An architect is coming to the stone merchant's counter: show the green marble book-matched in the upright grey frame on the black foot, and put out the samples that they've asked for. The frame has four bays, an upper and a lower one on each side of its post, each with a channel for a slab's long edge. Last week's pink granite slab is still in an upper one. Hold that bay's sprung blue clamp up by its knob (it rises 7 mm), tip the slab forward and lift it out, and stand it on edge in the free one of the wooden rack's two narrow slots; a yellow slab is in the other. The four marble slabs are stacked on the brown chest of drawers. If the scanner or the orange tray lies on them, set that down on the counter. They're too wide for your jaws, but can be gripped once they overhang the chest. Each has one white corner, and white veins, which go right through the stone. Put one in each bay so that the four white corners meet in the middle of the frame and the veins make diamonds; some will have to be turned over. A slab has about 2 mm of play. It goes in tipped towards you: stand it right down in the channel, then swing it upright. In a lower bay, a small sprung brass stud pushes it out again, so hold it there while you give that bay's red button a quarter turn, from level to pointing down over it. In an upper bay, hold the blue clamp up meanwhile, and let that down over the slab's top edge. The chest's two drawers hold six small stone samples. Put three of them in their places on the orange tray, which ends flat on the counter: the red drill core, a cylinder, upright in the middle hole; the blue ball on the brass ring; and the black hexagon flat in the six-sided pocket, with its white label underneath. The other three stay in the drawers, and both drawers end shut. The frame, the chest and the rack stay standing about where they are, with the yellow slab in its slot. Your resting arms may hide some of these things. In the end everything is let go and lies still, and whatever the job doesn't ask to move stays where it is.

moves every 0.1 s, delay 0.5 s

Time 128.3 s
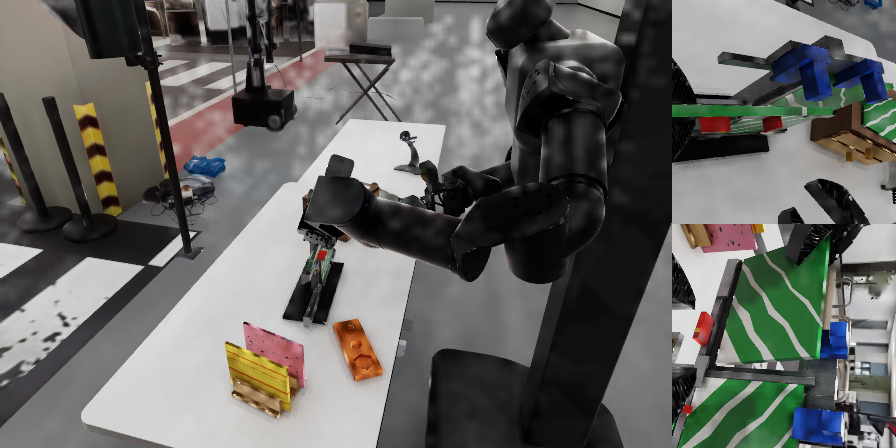C530 R516644499405519474473498596040e647617561 L489634470495567574595527482007e563577374

R491477485499511505495e476506479 L502505500
R491480487499510504500e472506487 L502507500
R490479487500508504500 L502508500
R488484490500506503500 L500507500
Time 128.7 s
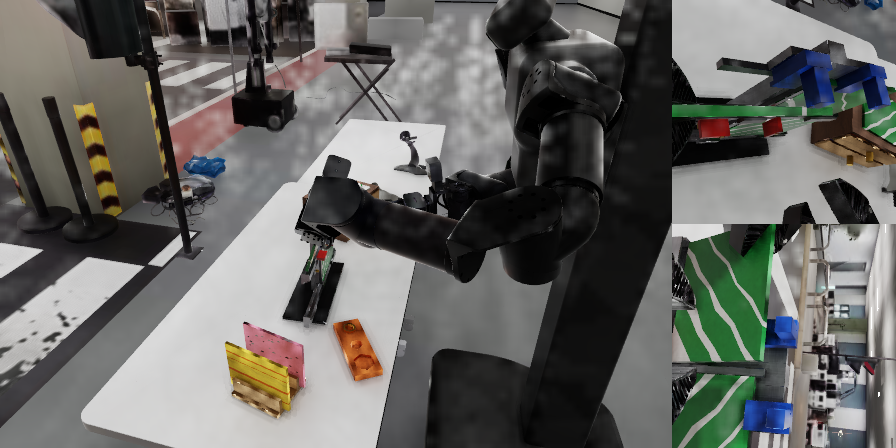C530 R512633495401511495495498600040e643620551 L488635471495567574595527482007e562579376

R485489494500505502500e468504498 L500507500
R484495499500503502500e466505508 L499506500
R484494498 L499505501
R488499500 L499503501
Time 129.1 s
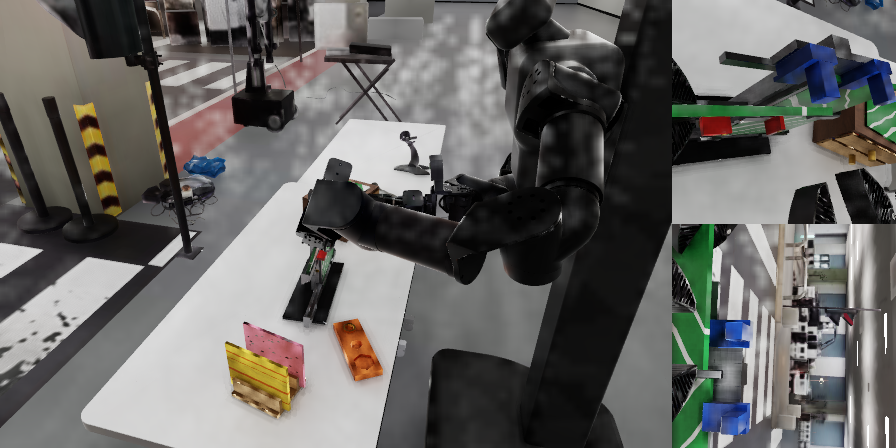C530 R508624490401504512512499599035e635622542 L489637471495567574595527482007e562579376

R491500501e480501511 L499502501
R494500502e483501511
R497497500
hold
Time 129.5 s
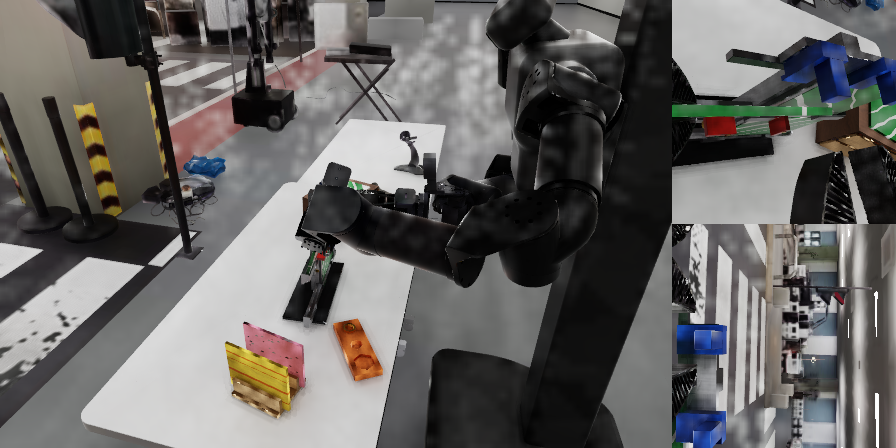C530 R503620488402501518518500598035e625623540 L488639471495567574595527482007e562580376

hold
hold
hold
R492500501
